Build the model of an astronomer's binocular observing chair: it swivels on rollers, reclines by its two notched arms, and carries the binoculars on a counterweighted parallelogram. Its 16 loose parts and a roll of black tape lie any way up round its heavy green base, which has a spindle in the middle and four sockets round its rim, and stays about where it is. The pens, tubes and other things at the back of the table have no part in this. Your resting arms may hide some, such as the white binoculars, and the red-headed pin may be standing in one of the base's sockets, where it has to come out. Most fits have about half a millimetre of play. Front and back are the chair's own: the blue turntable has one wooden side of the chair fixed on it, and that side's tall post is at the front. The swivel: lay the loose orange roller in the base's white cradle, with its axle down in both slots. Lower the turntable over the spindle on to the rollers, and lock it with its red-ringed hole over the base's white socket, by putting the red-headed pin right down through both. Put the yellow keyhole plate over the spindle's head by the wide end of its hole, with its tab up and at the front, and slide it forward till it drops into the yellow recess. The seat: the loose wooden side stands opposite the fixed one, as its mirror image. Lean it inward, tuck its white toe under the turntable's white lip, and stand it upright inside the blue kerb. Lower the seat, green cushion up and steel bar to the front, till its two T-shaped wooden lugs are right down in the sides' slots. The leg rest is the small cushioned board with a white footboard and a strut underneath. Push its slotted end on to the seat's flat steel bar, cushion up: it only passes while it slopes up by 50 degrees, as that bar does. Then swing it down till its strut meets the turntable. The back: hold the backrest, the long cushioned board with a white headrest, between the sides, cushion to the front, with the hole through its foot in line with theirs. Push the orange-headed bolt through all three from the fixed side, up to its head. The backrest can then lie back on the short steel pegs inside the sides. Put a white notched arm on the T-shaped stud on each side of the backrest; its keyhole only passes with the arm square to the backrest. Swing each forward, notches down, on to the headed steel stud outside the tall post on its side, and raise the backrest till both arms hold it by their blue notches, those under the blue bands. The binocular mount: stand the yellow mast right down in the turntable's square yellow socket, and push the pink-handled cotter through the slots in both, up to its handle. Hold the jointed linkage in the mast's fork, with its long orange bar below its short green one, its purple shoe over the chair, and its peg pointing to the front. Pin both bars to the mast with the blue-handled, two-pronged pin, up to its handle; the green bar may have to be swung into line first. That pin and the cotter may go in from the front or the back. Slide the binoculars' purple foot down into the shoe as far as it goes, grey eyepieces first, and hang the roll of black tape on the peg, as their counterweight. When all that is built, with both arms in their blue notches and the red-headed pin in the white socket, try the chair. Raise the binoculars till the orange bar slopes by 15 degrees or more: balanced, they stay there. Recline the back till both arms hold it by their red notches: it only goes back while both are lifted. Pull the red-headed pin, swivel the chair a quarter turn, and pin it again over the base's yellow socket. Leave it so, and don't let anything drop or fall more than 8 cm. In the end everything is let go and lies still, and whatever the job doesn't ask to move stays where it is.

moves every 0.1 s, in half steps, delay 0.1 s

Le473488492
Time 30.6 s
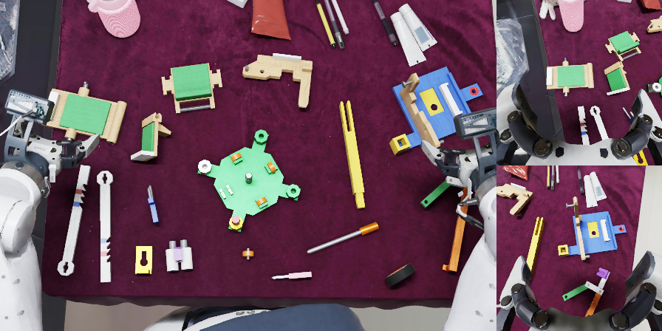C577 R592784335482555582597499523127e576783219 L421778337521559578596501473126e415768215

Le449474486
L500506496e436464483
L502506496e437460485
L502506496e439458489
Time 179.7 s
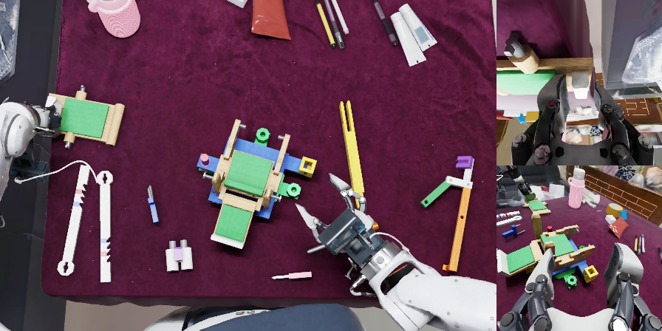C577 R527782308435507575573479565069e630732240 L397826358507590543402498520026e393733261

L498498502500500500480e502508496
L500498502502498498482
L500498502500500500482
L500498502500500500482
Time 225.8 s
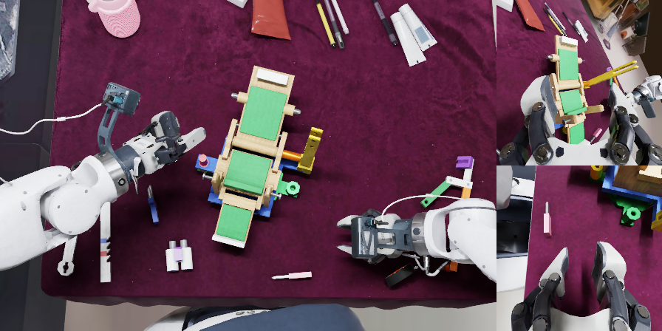C577 R542814287421562503501496600031e632730236 L477769333574533558563435457070e381702255

R462542425497484468500
R473530458497492484500
R486508479
hold
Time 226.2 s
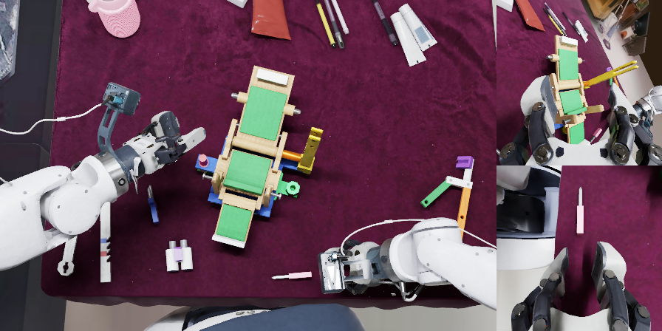C577 R537820275435576495492499600031e631730237 L477769333574533558563435457070e381702255

hold
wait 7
Re500478520
Re497458540
Re492446553
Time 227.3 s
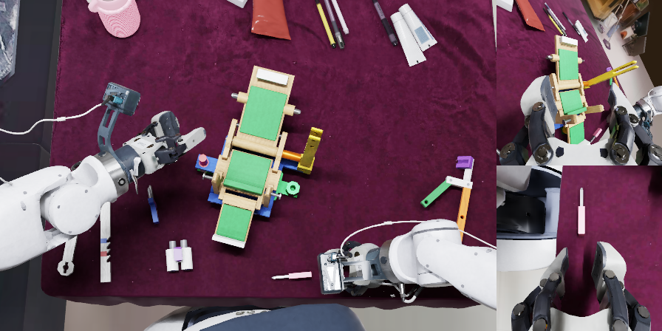C577 R536820274434575495492500600031e631728241 L477769333574533558563435457070e381702255

R504500504e488444555
R505498508e483440558
R503496514e477436560
R507494517e471430565
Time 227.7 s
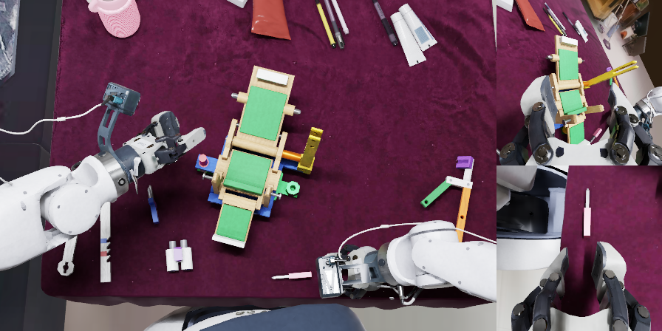C577 R535821273435575493491501600031e629721249 L477769333574533558563435457070e381702255

R513498513e464424571
R515500511e454420576
R519502509e446420577
R521502508e443428569
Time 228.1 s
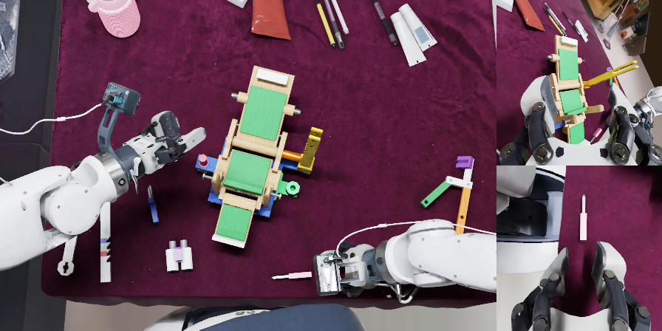C577 R534820273433574494491500600031e624713258 L477769333574533558563435457070e381702255

R519502509e443436561
R521502510e452448546
R525502512504502496500
R525502516506504496500
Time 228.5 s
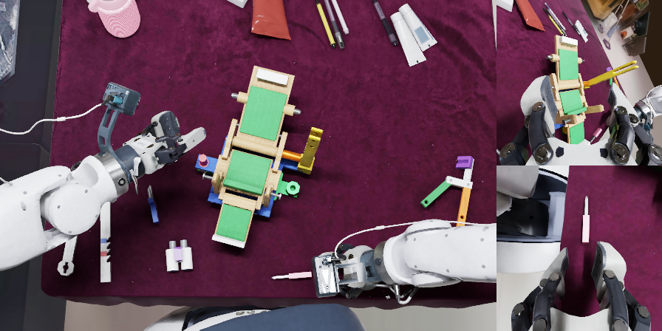C577 R534820273434574493490501600031e617706267 L477769333574533558563435457070e381702255

R517500513
R508498505
R504498502
hold
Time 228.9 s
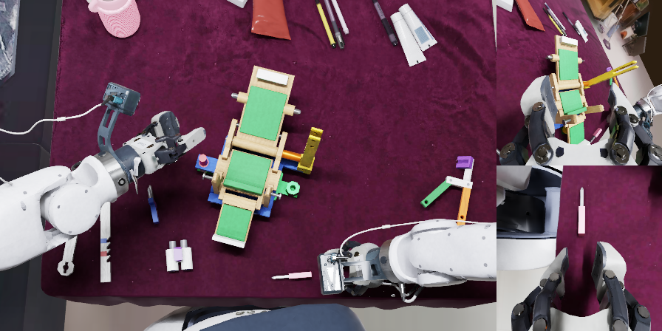C577 R536820274435576495492499600031e615703268 L477769333574533558563435457070e381702255

hold
hold
hold
hold
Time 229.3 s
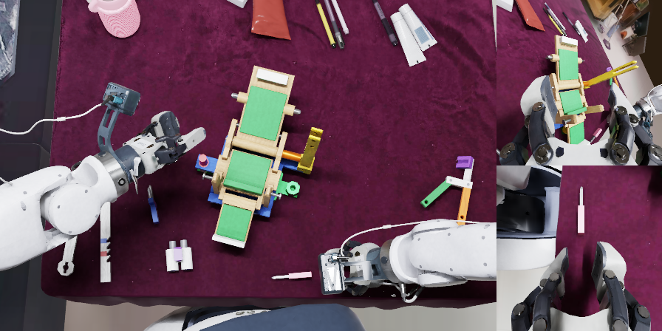C577 R537820274435576496492499600031e615703269 L477769333574533558563435457070e381702255

R488516499
R478528498
R482524497
R484520499
R484518501
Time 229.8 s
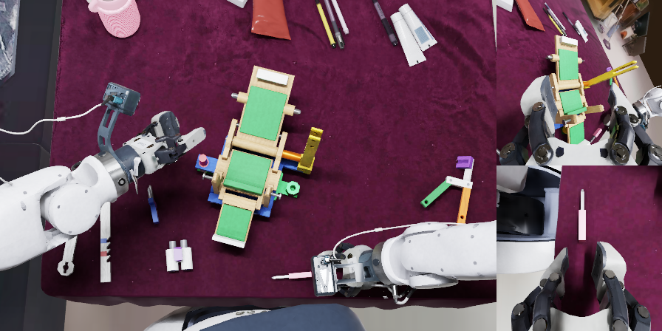C577 R534824274435576495492499600031e612706271 L477769333574533558563435457070e381702255

R484518499
R488516499
R492512501
R492510503
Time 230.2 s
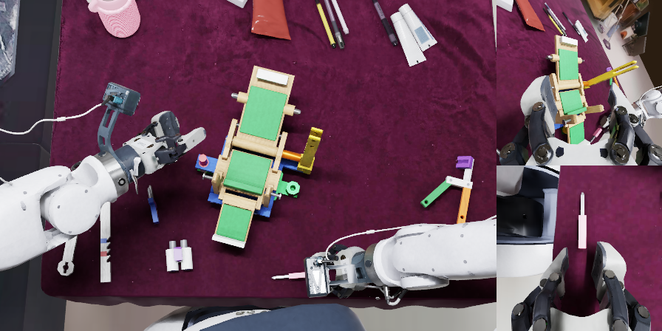C577 R531828273435576495492499600031e610710273 L477769333574533558563435457070e381702255

R490510503
R490510501
R492508501
R494508502
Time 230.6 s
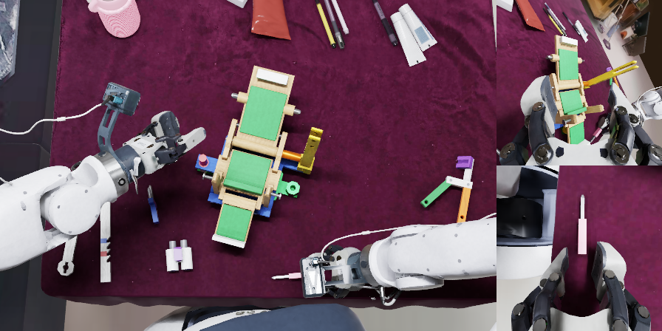C577 R529829273435576495492499600031e609711274 L477769333574533558563435457070e381702255

R496506502500500498468
R500502502500500498468
R502502500500500498480
R502502500500500500491
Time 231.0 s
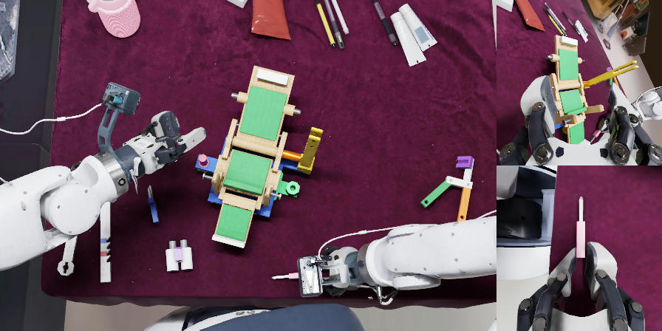C577 R529830274435576496492499600010e609711275 L477769333574533558563435457070e381702255

R502502500500500500491
R502502500500500500491
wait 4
R502472498498500498491
R504444496496502496491
R508438473479512488491
R516450451462522475491
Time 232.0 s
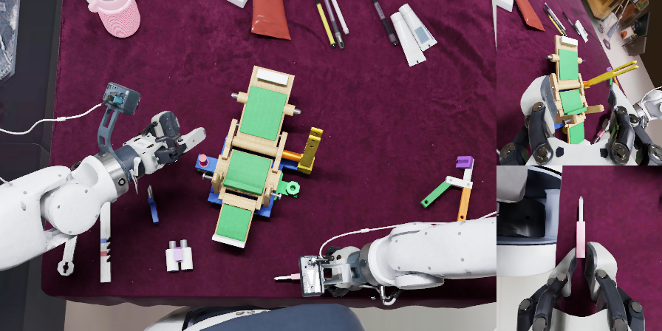C577 R530824272438578493494504600010e610707273 L477769333574533558563435457070e381702255

R519462438453528470491
R519468440453530468491
R508466475464542471491
R497460510474552474491
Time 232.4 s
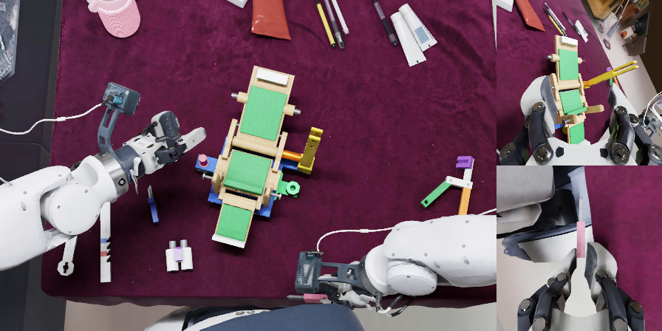C577 R535817261453586479522535591010e610698271 L477769333574533558563435457070e381702255

R485454557494560480491
R475452588511564483491
R472460599521562482491
R472470595526558480491
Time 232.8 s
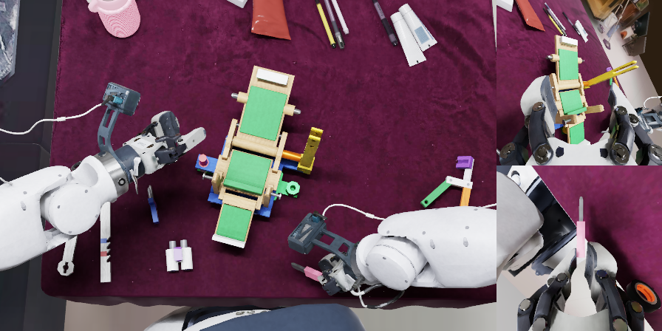C577 R533810274462592496565530569010e610694270 L477769333574533558563435457070e381702255

R476492580530552472491
R479508568531548467491
R479520558534546469491
R476526554536546471491e357530574
